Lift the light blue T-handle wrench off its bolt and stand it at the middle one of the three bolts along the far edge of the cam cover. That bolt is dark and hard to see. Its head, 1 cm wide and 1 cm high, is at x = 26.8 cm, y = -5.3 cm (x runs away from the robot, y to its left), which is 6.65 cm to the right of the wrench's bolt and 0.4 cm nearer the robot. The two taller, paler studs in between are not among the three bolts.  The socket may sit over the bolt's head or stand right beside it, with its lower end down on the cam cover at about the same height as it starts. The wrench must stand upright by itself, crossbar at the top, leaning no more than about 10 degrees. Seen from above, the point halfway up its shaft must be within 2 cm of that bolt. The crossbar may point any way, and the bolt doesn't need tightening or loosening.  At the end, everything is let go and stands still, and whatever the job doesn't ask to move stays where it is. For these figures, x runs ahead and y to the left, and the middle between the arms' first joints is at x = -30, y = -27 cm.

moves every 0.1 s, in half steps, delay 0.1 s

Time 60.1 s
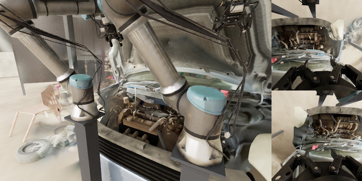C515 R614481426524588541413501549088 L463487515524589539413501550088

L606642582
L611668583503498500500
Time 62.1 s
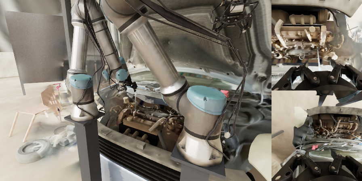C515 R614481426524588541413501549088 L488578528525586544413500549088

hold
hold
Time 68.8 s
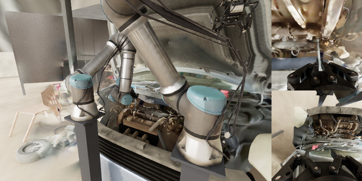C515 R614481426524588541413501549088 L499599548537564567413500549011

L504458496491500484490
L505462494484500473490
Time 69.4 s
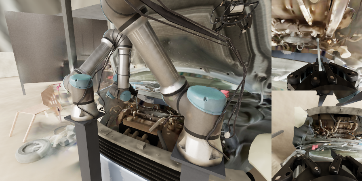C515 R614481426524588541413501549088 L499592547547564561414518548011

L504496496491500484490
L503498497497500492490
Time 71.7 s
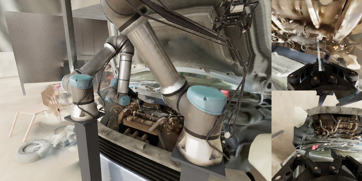C515 R614481426524588541413501549088 L502599544556561556417533546011

L503510500
L504506498
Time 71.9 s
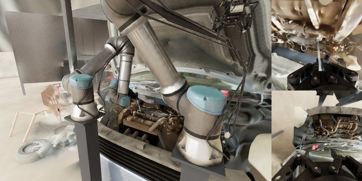C515 R614481426524588541413501549088 L502600544556561556417533546011

L505504497
L505502497
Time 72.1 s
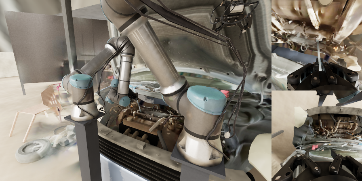C515 R614481426524588541413501549088 L502601544556561556417533546011

L507502495
L508502497
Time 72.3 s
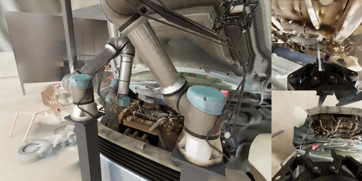C515 R614481426524588541413501549088 L502601544556561556417533546011

L508502497
L507502495
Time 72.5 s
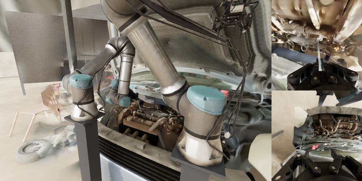C515 R614481426524588541413501549088 L503601544556561557417533546011

L510502495500500503490
L511500494503500505490
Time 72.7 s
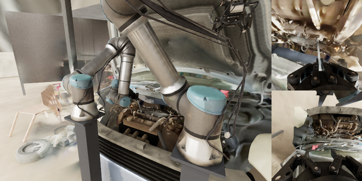C515 R614481426524588541413501549088 L503601544555561557417533546011

L516498491506500511490
L519496488508500515490
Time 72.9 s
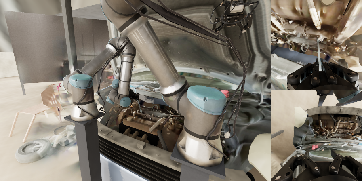C515 R614481426524588541413501549088 L504601543555561557417532546011

L522496485510500519490
L519496488508502515490
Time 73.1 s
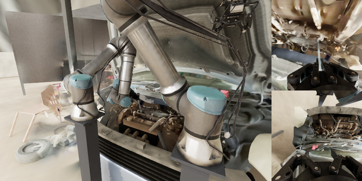C515 R614481426524588541413501549088 L505601543553561558416529546011

L518498486508502518490
L516498488508502515490
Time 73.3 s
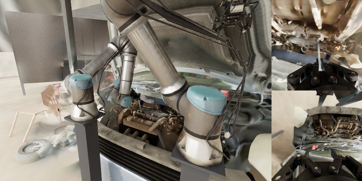C515 R614481426524588541413501549088 L506600542551562559415525547011

L516498488508500518490
L515500489508500515490
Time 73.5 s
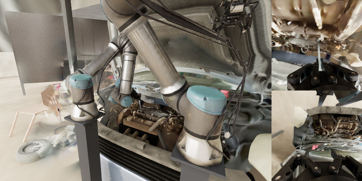C515 R614481426524588541413501549088 L507600541549563560415521548011

L515500489508500515490
L510500492505500512490
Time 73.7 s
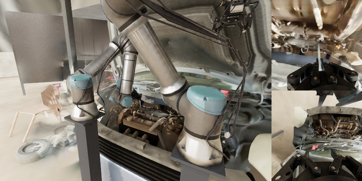C515 R614481426524588541413501549088 L508600541547563561414518548011

L510500492505500512490
L508500494503500511490
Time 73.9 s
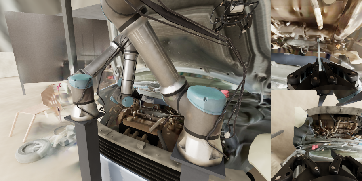C515 R614481426524588541413501549088 L509600540546563562414515548011

L508500494505500510490
L508502494505500510490
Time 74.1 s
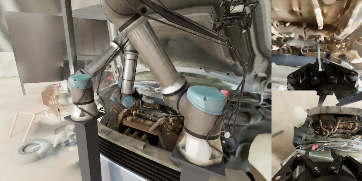C515 R614481426524588541413501549088 L509600540544564563413513548011

L508502494505500510490
L508500494505500510490
